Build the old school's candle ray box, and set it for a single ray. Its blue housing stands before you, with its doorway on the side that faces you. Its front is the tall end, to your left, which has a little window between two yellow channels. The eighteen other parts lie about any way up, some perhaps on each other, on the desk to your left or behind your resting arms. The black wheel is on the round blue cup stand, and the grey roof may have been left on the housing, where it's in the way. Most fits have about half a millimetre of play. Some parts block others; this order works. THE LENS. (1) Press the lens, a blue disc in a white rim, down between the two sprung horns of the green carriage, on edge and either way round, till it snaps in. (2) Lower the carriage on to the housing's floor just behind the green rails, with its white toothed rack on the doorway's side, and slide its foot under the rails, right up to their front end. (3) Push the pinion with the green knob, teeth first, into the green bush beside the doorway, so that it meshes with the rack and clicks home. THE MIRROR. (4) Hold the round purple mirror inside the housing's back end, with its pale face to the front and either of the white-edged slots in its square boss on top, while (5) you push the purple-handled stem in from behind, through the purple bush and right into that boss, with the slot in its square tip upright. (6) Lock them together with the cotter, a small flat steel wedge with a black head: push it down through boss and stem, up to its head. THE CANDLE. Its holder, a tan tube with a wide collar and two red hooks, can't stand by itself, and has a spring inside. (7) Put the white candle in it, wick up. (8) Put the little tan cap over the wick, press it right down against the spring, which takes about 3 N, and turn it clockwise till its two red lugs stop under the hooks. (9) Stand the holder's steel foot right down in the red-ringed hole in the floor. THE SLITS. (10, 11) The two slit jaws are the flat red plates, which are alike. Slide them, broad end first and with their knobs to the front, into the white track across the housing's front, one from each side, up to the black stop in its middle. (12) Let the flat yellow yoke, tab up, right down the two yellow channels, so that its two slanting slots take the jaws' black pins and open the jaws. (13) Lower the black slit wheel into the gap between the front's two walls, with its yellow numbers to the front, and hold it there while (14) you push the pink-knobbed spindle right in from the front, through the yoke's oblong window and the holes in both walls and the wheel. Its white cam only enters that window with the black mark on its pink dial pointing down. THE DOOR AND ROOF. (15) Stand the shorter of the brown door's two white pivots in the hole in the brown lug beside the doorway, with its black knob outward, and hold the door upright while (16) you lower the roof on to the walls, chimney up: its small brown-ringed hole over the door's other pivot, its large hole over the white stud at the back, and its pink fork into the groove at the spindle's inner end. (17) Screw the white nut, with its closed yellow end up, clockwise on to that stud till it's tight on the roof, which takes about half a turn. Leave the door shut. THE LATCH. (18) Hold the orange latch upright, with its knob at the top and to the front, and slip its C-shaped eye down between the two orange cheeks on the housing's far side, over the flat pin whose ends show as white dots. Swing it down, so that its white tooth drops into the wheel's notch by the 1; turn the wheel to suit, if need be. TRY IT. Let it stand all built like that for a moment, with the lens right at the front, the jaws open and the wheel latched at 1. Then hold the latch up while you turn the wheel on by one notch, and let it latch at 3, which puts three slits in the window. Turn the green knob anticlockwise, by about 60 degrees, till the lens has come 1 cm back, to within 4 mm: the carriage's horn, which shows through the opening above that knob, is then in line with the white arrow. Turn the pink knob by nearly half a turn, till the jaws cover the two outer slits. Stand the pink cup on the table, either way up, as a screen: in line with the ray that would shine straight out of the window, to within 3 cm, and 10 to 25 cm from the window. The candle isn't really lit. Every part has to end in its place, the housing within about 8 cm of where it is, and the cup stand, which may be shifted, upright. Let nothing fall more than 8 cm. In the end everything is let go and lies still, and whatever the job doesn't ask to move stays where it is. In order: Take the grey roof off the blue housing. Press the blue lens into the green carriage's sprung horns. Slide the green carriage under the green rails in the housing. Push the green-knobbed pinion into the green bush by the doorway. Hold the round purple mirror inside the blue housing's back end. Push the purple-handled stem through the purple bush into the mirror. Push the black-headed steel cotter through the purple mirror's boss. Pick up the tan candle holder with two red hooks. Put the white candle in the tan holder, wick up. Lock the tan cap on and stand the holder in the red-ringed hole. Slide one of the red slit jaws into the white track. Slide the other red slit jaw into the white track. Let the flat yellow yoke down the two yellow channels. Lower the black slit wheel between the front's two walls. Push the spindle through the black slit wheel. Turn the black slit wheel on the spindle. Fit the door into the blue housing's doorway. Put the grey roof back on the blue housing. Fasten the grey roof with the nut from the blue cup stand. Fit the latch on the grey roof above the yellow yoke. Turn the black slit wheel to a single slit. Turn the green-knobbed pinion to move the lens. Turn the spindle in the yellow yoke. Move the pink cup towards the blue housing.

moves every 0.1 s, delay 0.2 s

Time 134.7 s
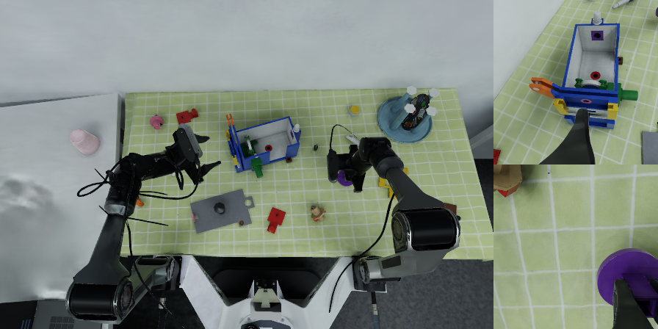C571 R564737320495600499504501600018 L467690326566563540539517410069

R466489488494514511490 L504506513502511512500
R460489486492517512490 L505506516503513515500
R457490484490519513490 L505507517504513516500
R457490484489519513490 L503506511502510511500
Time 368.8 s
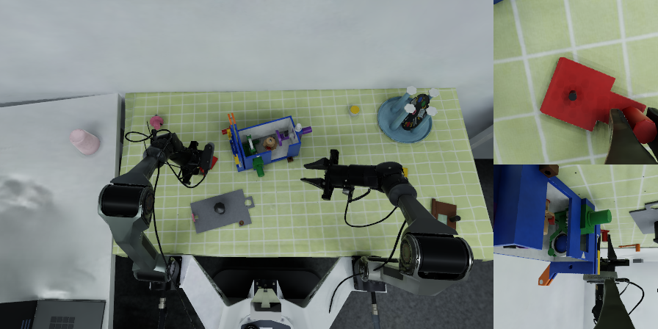C571 R529715316417550523476504403033 L447748331524597497486500401024

hold
hold
L498493500
L497488500
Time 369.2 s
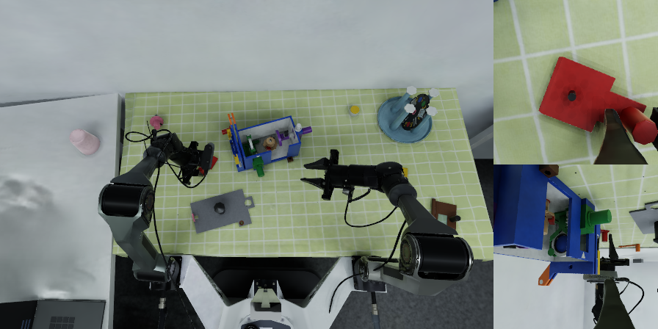C571 R529715316417550523476504403033 L447749331523597496486499401028

L495477501
L493466502
L494473502
L496484500
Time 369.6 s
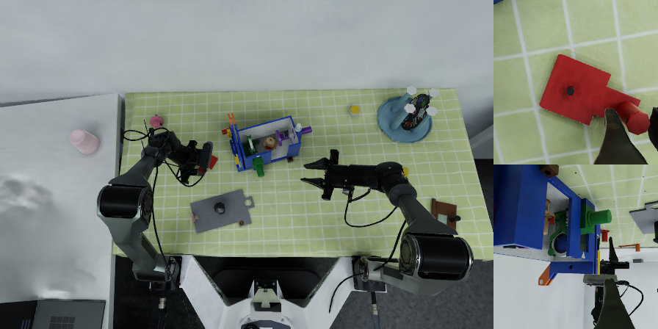C571 R529715316417550523476504403033 L446745331524597495486498401028

L498493499
L498496500
L498496500
L498495500
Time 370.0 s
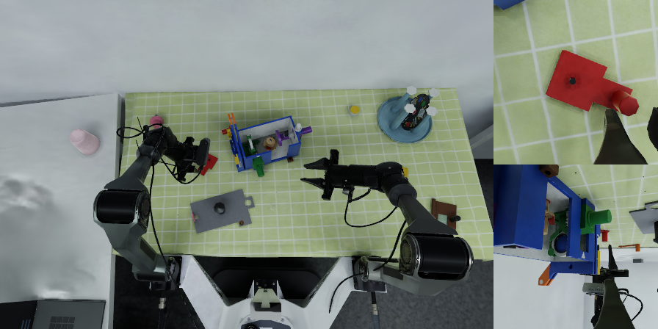C571 R529715316417550523476504403033 L446741331524597495486499401028

L499496501
L500497501
hold
hold
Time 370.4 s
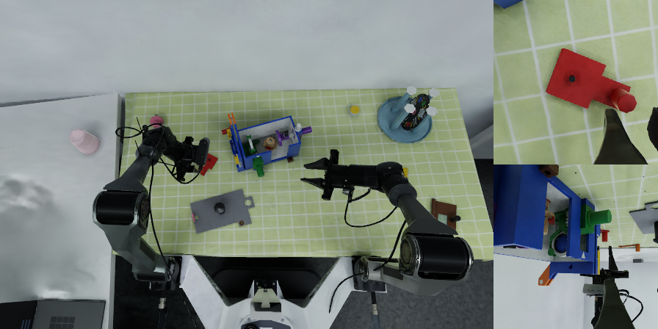C571 R529715316417550523476504403033 L445740331524597495486499401028

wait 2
L503496497502504504500
L507493495504508508500
L509490493506512512500
L509490492507514514500
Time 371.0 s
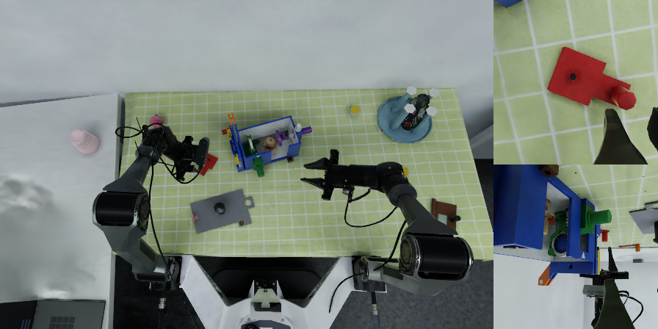C571 R529715316417550523476504403033 L445739331521598497485500401028

L507491493508515516505
L506493495509516516505
L505496497509516516505
L504498498509516515500
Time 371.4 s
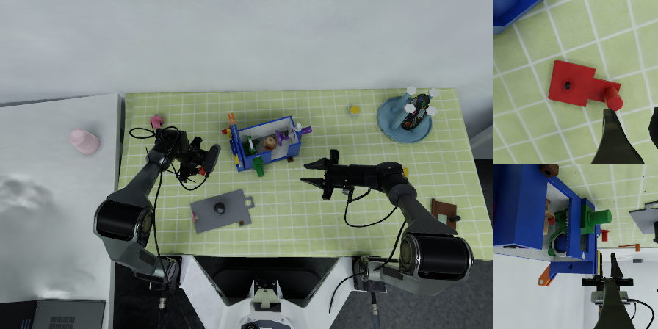C571 R529715316417550523476504403033 L448734328506600502468504405031

L503501499510516515500
L503503499510517515500
L503504498509517515505
L503505497509517515505
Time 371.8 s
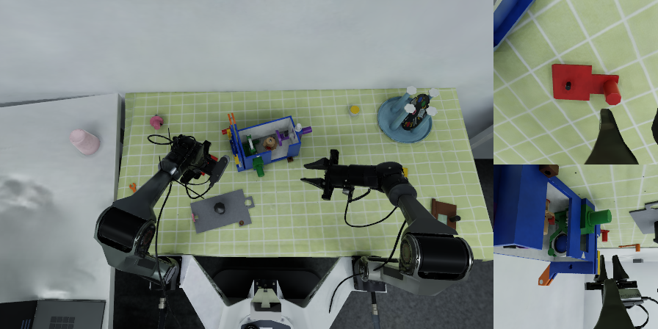C571 R529715316417550523476504403033 L449732327490599512450506414035

L502505497509517515500
L503505496509517515500
L504505496510518515500
L505504496510518514500
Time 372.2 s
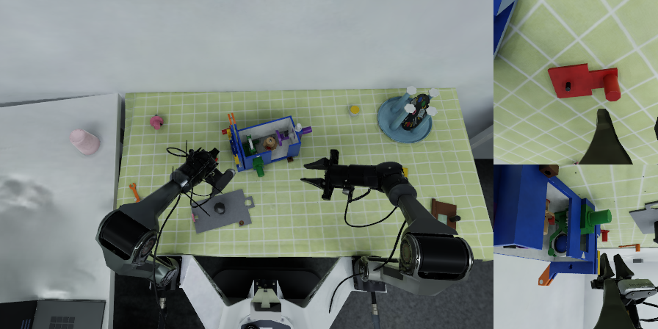C571 R529715316417550523476504403033 L450733326476594525434503425039

L504503498507512509500
L503503500503507504500
L502503500501503501500
L502503499
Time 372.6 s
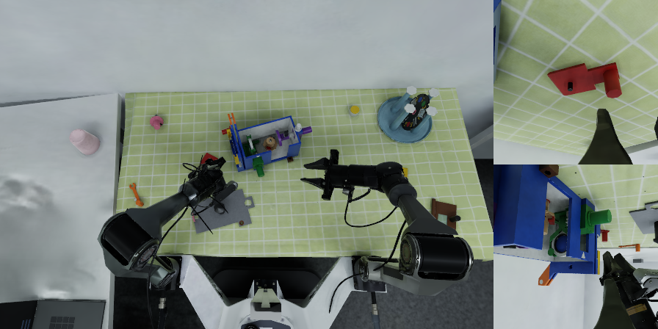C571 R529715316417550523476504403033 L450733325468587538423500437039

L502504499
L502504498
L502503499
L501503499
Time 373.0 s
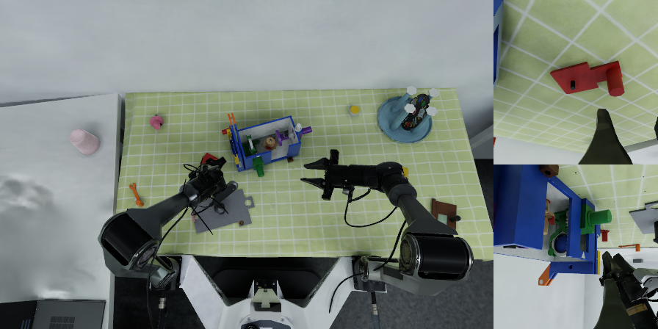C571 R529715316417550523476504403033 L451733326468586539422500438039

hold
hold
hold
hold
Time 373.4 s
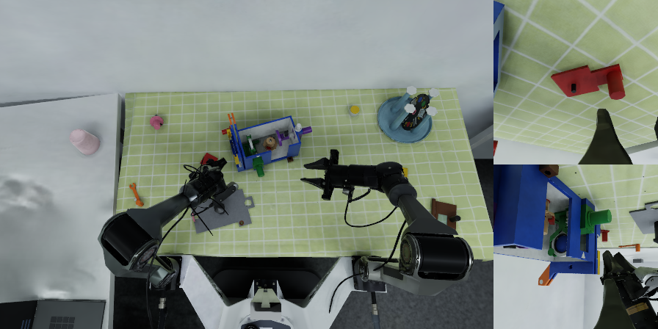C571 R529715316417550523476504403033 L451734325469586540421500438039

L496509504
L492517508
L493515507
L492515508
L492514508
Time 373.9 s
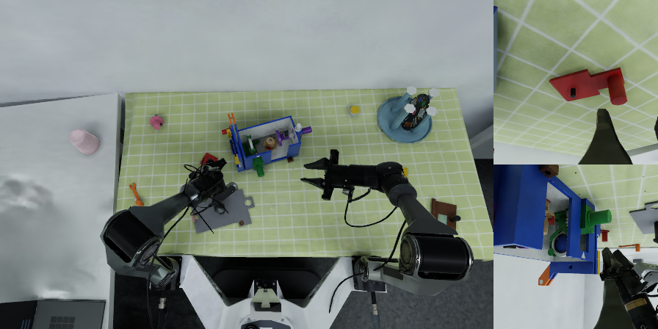C571 R529715316417550523476504403033 L450737326469586540421500439039

L491514507
L493511505
L494509505
L495509505
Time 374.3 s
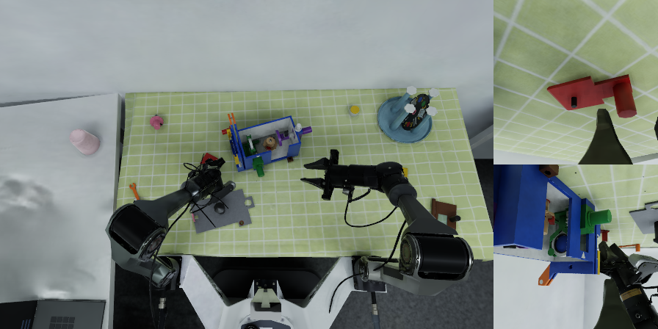C571 R529715316417550523476504403033 L449741329470587540421500439039

L495509504
L495508503
L495507503
L495507503
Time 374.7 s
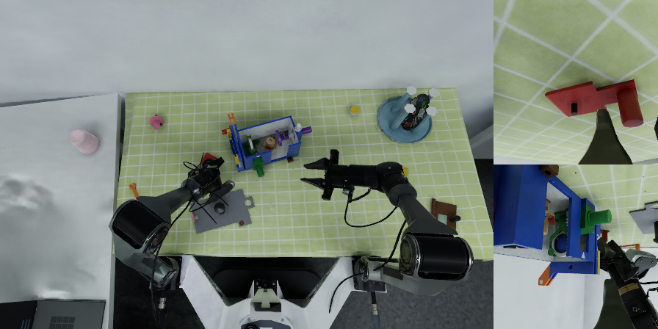C571 R529715316417550523476504403033 L448744330470587540420500439039

L496505502
L497503501
L497502501
L497502501
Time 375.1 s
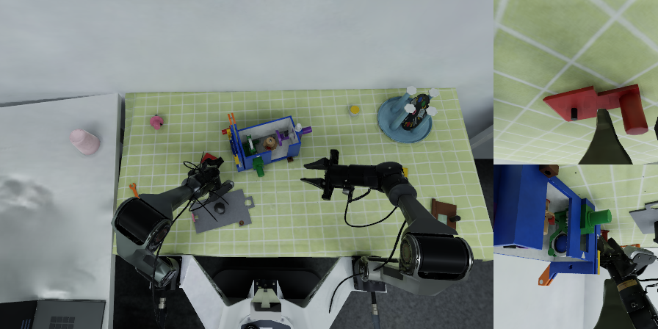C571 R529715316417550523476504403033 L447746331470587540420500439039

L497501500
hold
hold
hold
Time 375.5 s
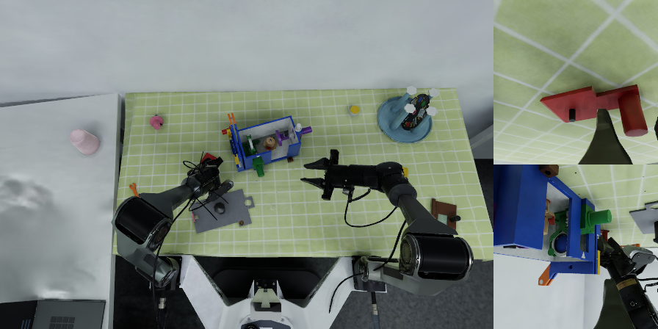C571 R529715316417550523476504403033 L446746331469587540421500439039

hold
L500500500500500500468
L500500500500500500468
L500500500500500500483
L500500500500500500492
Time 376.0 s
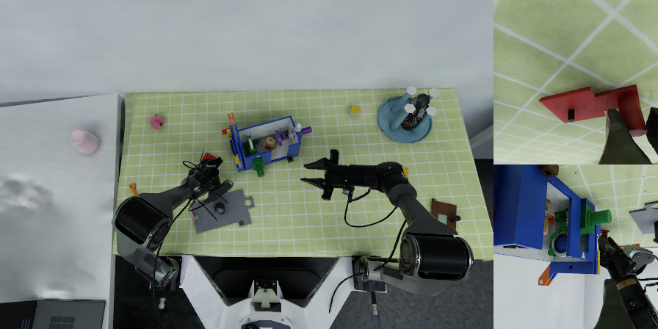C571 R529715316417550523476504403033 L446746331469587540421500439021

L500500500500500500492
L500500500500500500492
hold
hold
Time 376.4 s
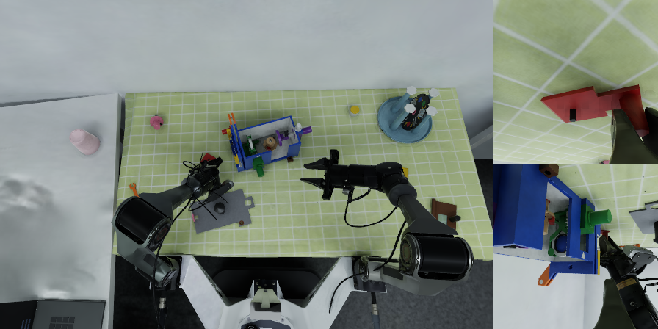C571 R529715316417550523476504403033 L446746331469587540421500439017

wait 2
L500489500
L500479500
L503468500502499497490
L507460501504497494490
L513461500506496487490
L518464499508495482490
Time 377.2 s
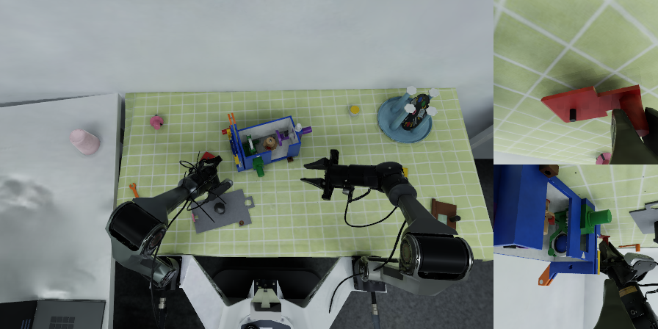C571 R529715316417550523476504403033 L447741331471587540421502439017

L521469498509494479490
L523473498510494478490
L523476498510494477490
L523477497510494476490
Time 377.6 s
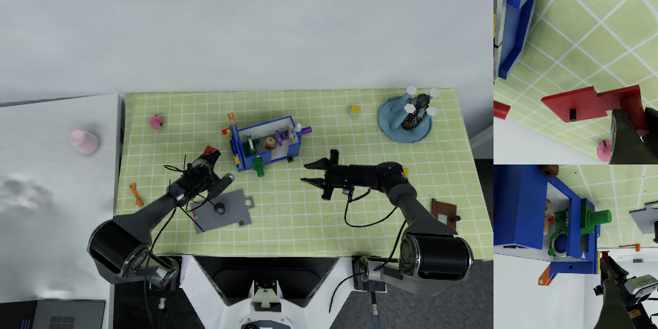C571 R529715316417550523476504403033 L452730330484587546427521435017

L524477497510494476490
L524477497509495475490
L525476497509495475490
L527476497509496474490
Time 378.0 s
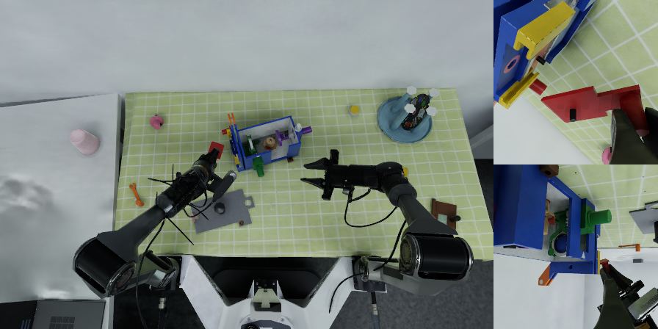C571 R529715316417550523476504403033 L458723329502584555439544434017

L528475497508496473490
L530475496508498473490
L533475495507499473490
L535475494506500473490
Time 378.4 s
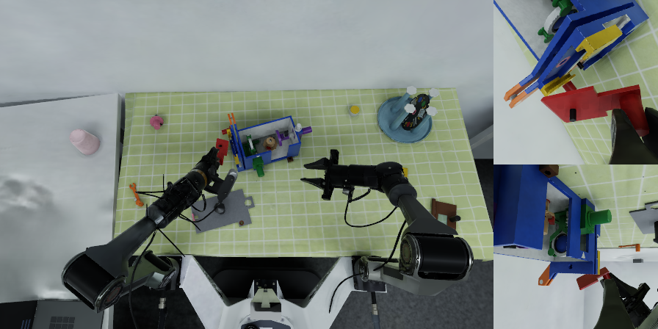C571 R529715316417550523476504403033 L465717328520576562457564436017

L538476493505501473490
L540477492504503472490
L543480489502505472490
L546482486501507472490
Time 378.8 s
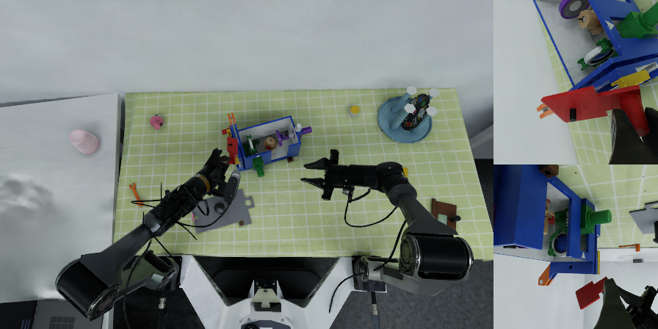C571 R529715316417550523476504403033 L475712326539565566476576440017

L546486482498508473490
L546491479496510475490
L540499477493510476490
L535505475490509477490
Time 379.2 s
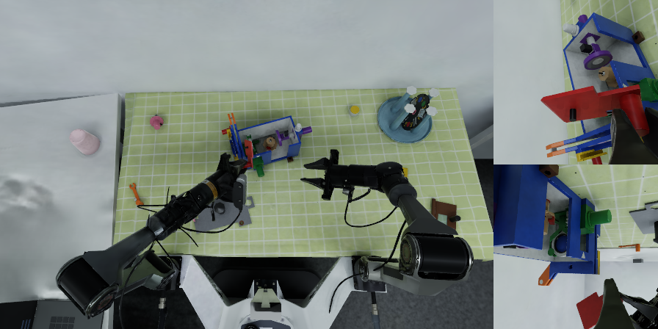C571 R529715316417550523476504403033 L489708321560551562494580440017

L522516475487507479490
L512525476484505481490
L505518484488503487490
L495518489489499491490
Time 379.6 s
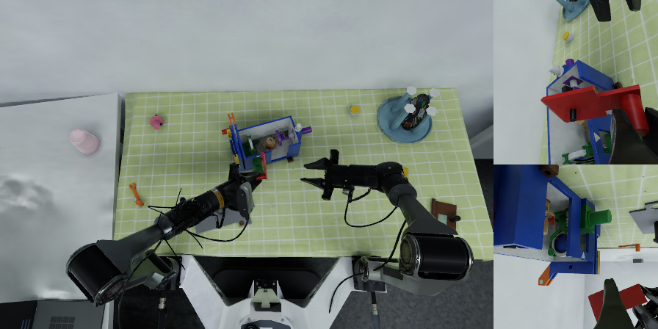C571 R529715316417550523476504403033 L498713312575543550506571430017

L488521491489497493490
L483528490487495493490
L479528492486494493490
L479523495487494493490
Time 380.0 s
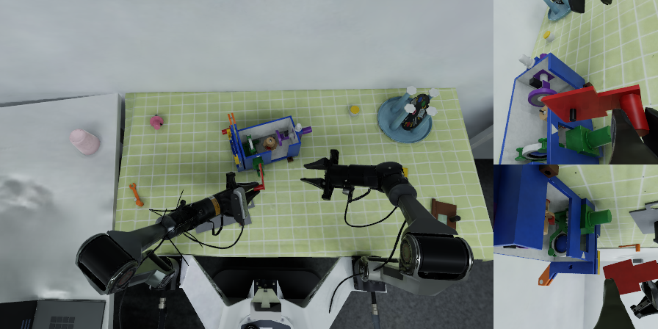C571 R529715316417550523476504403033 L495722307578544544512559420017

L482517497489495493490
L490509498493497495490
L492504503495498496490
L492502508496498496490
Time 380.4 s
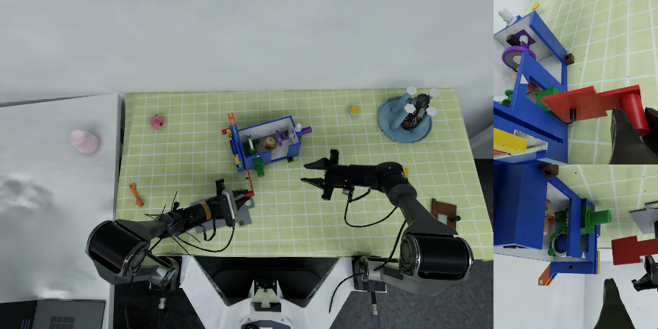C571 R529715316417550523476504403033 L487731305577547543520545413017

L492503510496498496490
L494501509497499496490
L497498508499499496490
L500495510501499497490
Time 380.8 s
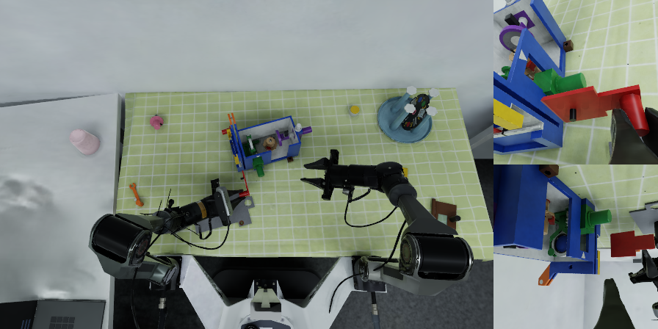C571 R529715316417550523476504403033 L483734307577549542523539411017

L501495511
L500495513
L500495513
L501494511
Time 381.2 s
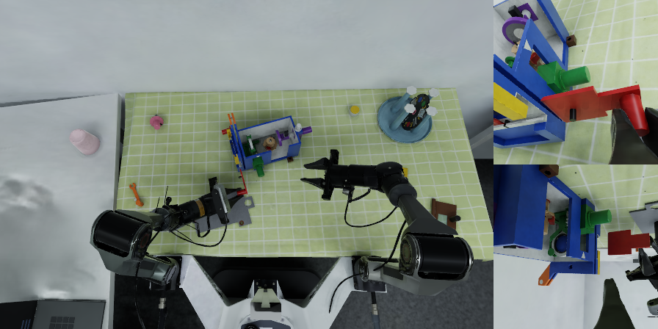C571 R529715316417550523476504403033 L482735308577549542525538411017

L502494508
L502494506
L503495505
L503494505
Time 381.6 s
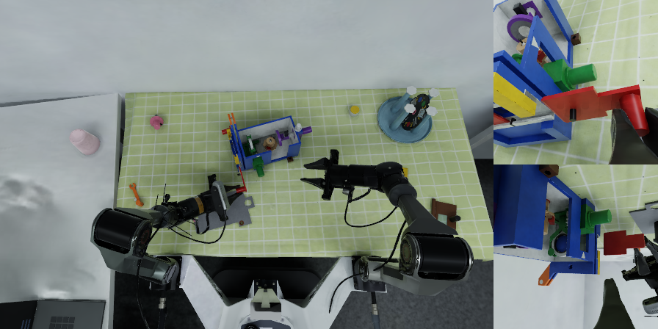C571 R529715316417550523476504403033 L481735310577548542525538411017

L503494505
L502495504
L502497503
L501499502
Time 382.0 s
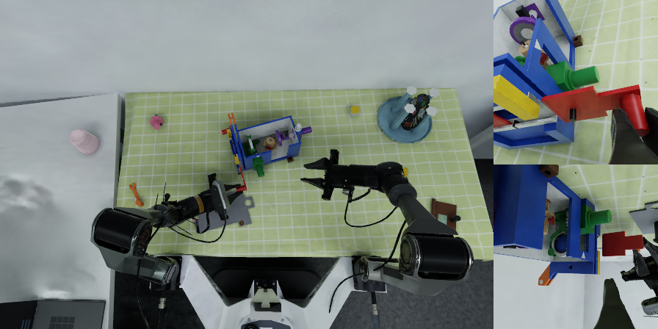C571 R529715316417550523476504403033 L482734311577547542525538411017

hold
hold
hold
hold
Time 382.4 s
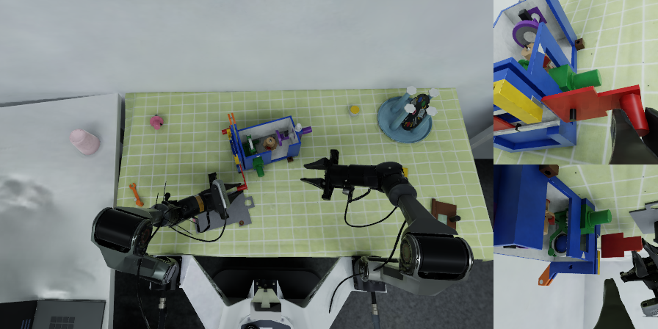C571 R529715316417550523476504403033 L482734311578546542525539411017

L499500502499500500490
L499499502
L499500502
L499501501498501500490
L499501501
L499501500
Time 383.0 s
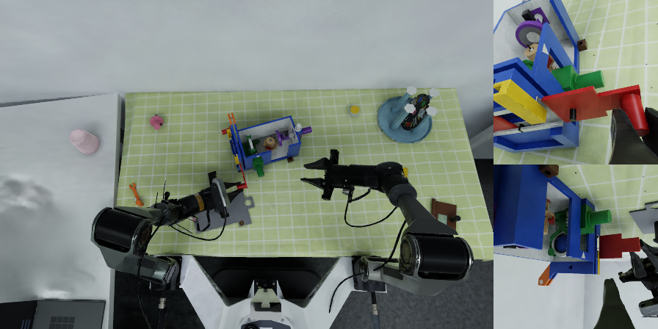C571 R529715316417550523476504403033 L482733312578546543526538411017

L498502500
L498502501
L498502501
L498502501
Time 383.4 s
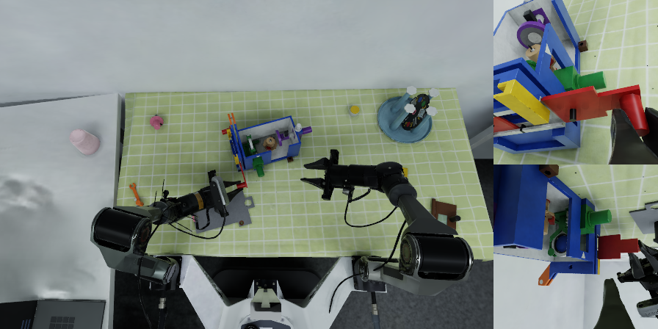C571 R529715316417550523476504403033 L482733313579546542526537411017

L498502501
L499502502
L499502502
L499502502
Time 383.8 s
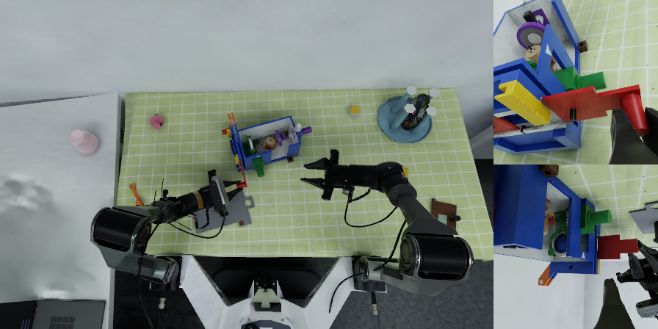C571 R529715316417550523476504403033 L482733313579546541525537410017

L500502503
L499502504
L497502505
L497502506
L496502506
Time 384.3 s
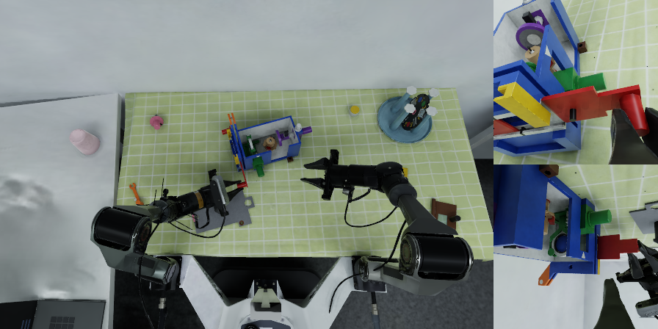C571 R529715316417550523476504403033 L483733313579546540525537410017

L496502506
L496501506
L496501506
L496501506
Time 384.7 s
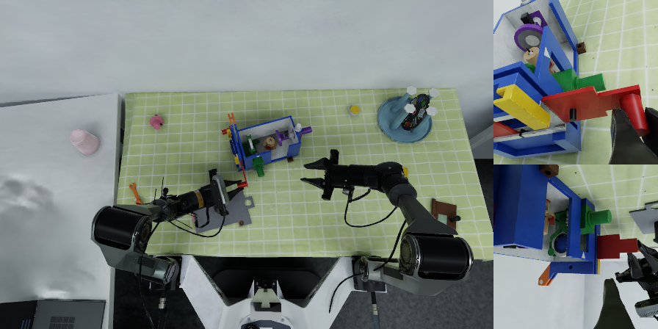C571 R529715316417550523476504403033 L483733313580546539524536410017

L496502505
L496501505
L496501505
L497501504
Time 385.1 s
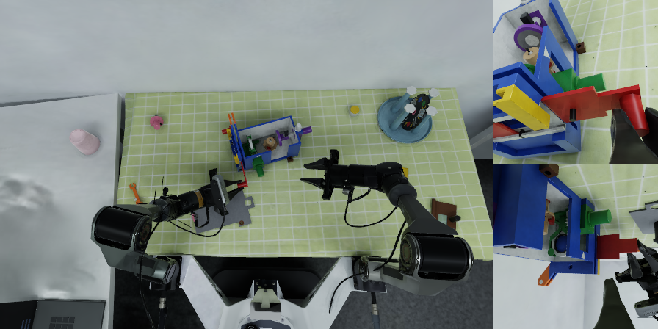C571 R529715316417550523476504403033 L483733314580546539523536410017

L497501503
L498501501
hold
hold
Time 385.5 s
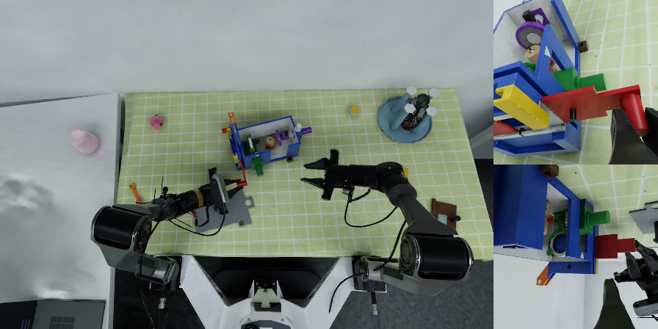C571 R529715316417550523476504403033 L482733314579546540524537410017

hold
L498501499
L498501498500501500490
L497501497
L498501495
L501501493500503500490
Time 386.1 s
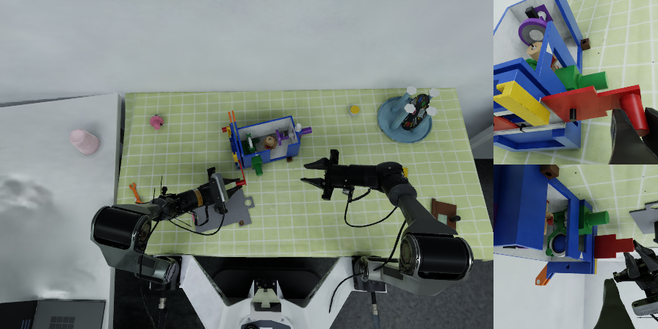C571 R529715316417550523476504403033 L481733315578547541525537410017

L501501493500503500490
L502501493
L502501493
L502501493
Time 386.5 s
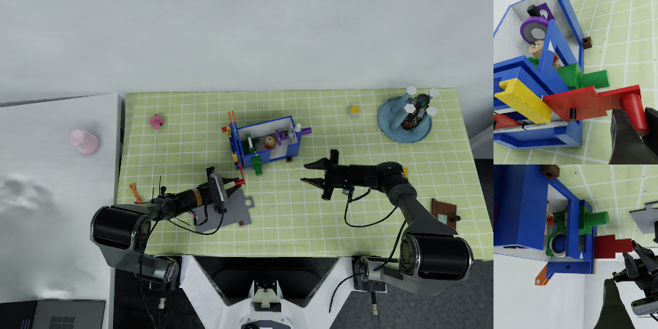C571 R529715316417550523476504403033 L481733316578547541525537411017

L502501493
L502501494
L502501494
L502501495
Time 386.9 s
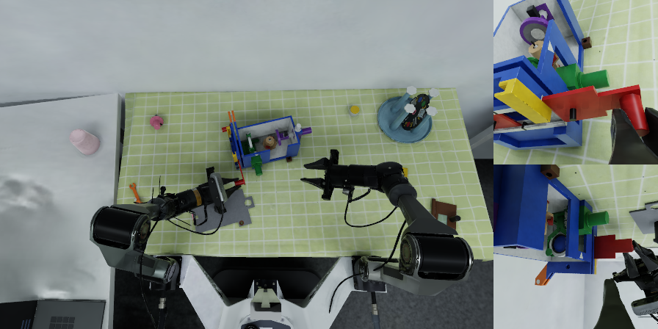C571 R529715316417550523476504403033 L481733315578547541525537410017

L502500496
L502499498
L503499498
L502499499
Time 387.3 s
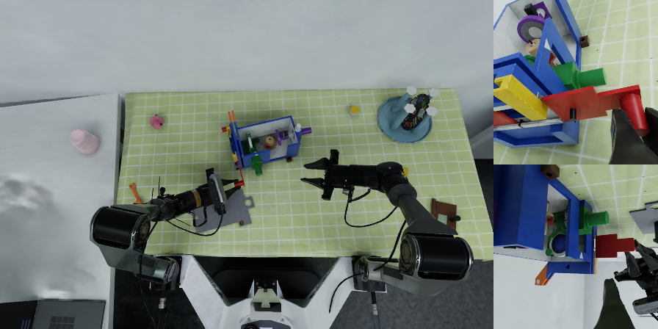C571 R529715316417550523476504403033 L480733314578547541525536410017

L502499500
hold
hold
L501499501
L500499501500502499490
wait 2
L499499503500501500490
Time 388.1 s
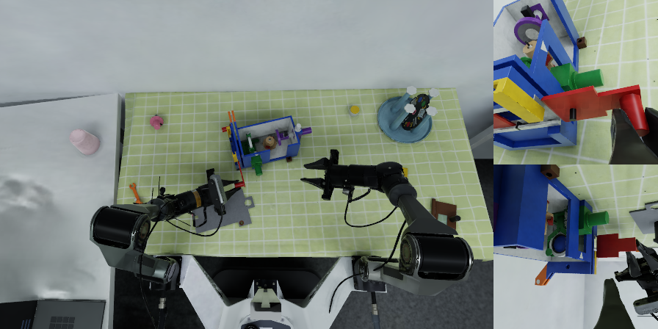C571 R529715316417550523476504403033 L481734314579547539523536410017

L499499503
hold
hold
hold
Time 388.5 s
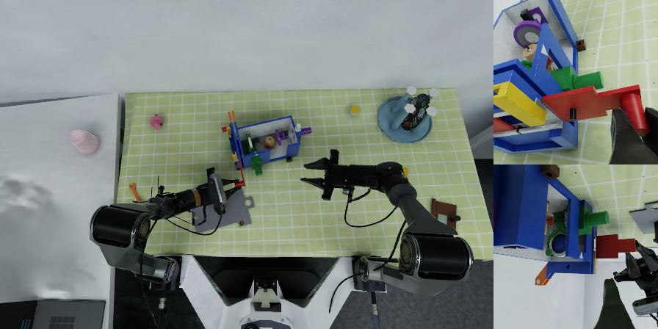C571 R529715316417550523476504403033 L481733314580547538522536409017

hold
hold
L498501500
L497501501500500502490
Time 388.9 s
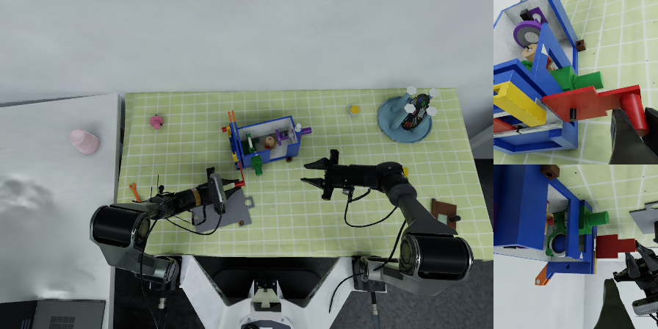C571 R529715316417550523476504403033 L481733314580547538522536409017

L497501501
L497501501500499502490
L498500501
L498500502
